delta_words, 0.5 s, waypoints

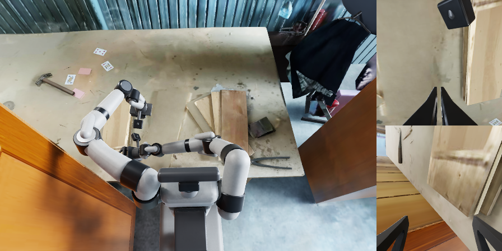R -370 1186 436, -85 53 7, 53 83 18, 74. L -255 1040 593, -12 99 2, -99 -12 6, 4. Camera 1292, -1 89 46, 100 2 0

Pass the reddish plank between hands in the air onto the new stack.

R right 176 up 14 away 70 tipnear 2 cw 19 tipleft 6 open 1 L right 0 open 1
